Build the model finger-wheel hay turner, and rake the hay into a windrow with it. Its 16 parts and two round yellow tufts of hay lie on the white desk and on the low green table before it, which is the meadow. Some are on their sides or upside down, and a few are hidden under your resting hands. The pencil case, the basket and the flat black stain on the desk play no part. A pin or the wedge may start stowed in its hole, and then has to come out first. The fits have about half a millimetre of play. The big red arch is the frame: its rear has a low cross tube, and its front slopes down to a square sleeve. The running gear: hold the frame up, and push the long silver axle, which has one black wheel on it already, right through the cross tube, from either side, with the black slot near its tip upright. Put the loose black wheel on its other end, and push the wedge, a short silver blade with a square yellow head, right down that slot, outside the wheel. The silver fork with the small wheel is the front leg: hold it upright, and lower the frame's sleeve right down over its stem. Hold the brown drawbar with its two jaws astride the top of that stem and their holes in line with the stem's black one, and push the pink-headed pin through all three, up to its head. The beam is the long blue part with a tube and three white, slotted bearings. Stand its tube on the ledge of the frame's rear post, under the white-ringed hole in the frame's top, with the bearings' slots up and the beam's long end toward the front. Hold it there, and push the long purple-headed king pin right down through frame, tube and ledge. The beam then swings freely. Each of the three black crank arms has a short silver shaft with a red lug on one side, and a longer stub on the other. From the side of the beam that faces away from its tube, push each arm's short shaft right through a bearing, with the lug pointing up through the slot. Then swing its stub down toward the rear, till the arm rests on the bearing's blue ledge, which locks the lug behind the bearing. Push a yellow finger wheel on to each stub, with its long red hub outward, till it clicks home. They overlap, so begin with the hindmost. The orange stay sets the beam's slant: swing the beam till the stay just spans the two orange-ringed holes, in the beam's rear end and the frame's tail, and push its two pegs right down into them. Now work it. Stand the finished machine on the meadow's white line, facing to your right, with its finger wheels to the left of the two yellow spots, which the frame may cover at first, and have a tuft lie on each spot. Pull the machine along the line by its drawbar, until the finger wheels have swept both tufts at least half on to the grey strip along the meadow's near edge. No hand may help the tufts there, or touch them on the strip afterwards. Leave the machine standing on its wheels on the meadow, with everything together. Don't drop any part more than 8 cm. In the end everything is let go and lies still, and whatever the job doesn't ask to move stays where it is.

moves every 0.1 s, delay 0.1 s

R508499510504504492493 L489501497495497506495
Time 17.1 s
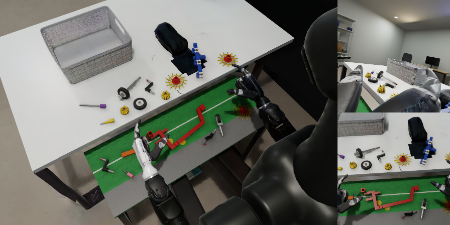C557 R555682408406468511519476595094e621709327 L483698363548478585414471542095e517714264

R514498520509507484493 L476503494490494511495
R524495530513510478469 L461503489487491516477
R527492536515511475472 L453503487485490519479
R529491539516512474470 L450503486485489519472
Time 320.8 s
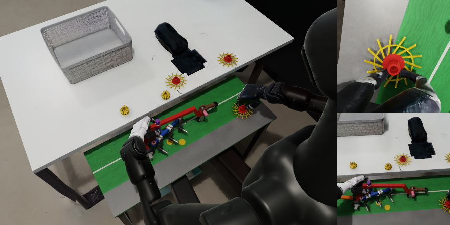C557 R582743416499600498423500564015e649683368 L486729381567570524467499594019e490704289

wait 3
R500495497506494499490
R499489494512489498490
R495487486517484497490
R492490480519481496490
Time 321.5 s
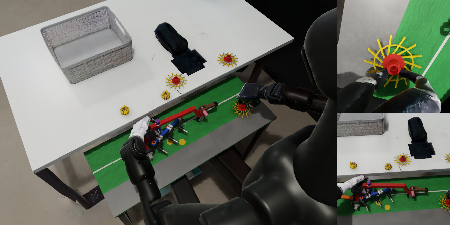C557 R581739416500599510417494556015e651683368 L486729381567570524467499594019e490704289

R487492474519479496490
R484493473520479497490e506508485
R481494472519480497490e503512483
R479498466518480497490
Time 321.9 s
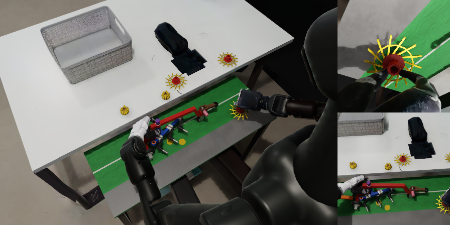C557 R576735409500591541405488527015e655683365 L486729381567570524467499594019e490704289

R473500462518479497490
R472498465518479497490
R470497466518479498490
R470497467519479498490
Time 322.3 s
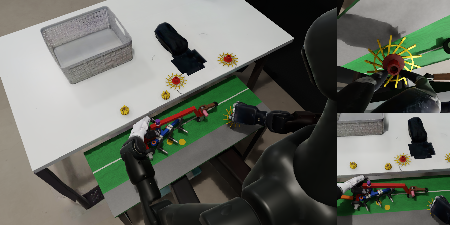C557 R567733397490576565401491495015e653687361 L486729381567570524467499594019e490704289

R468499466519479497490
R467499466518480497490
R464499467519480497490
R462498468520479498490
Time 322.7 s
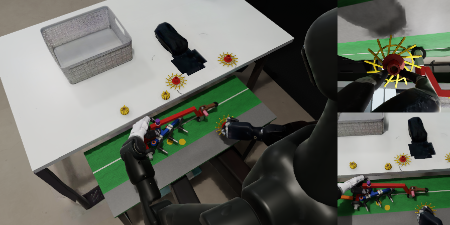C557 R555733383470553579408505462015e648690361 L486729381567570524467499594019e490704289

R460499467519479498490
R459499469519479497490
R456498469520479497490e459501519
R454497470521479498490e452497523
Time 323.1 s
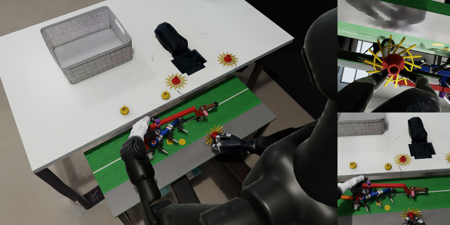C557 R542735369448534579424524440015e636692364 L486729381567570524467499594019e490704289

R448494475522479499490
R445494476522479499490
R441496472522478499490e419481525
R434493475523478500490
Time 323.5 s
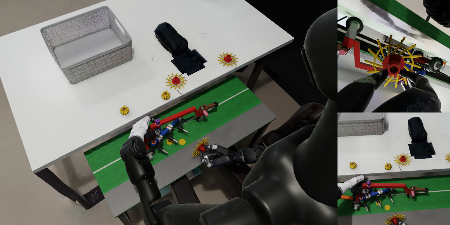C557 R529738359431519570443545431015e619690370 L486729381567570524467499594019e490704289

R435489482519482502490
R444494480514485502490e436485497
R460500487508490501490e451487495
R466498496504494502490
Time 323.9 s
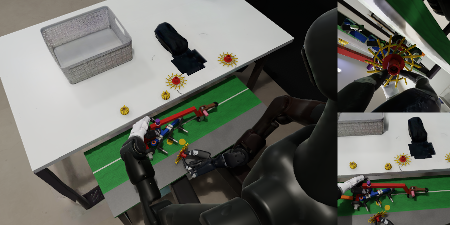C557 R510739354418506557458561433015e596685373 L486729381567570524467499594019e490704289

R476500500502497501490
R485504501
R492503499e483494497
R496501497e486493499
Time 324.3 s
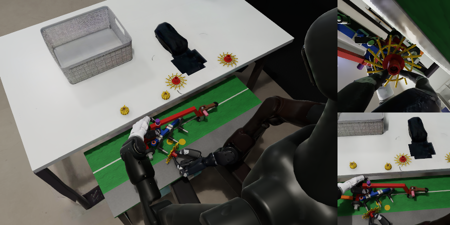C557 R502740355416504555459562433015e588683371 L486729381567570524467499594019e490704289

R496499495
R498499496
R499500497
R500501498
